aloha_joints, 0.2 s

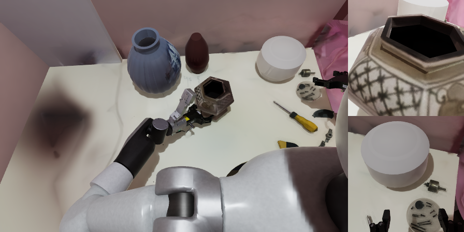R joints -12 60 0 -129 74 46 -24, 431 -249 181, 73 24 -64, 30 -95 0, 69. L joints 9 57 27 -101 -40 7 -22, 371 178 33, 53 -67 -51, -74 -67 11, 69. Camera 5 206 844, 39 12 -91, 3 -99 -11
[0.150, 0.996, 0.477, -1.771, -0.704, 0.128, -0.391, 1.00, -0.205, 1.054, 0.004, -2.253, 1.288, 0.795, -0.420, 1.00]

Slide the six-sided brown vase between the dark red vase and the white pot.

[0.083, 0.905, 0.505, -1.789, -0.691, 0.226, -0.312, 1.00, -0.205, 1.054, 0.004, -2.253, 1.288, 0.795, -0.420, 1.00]
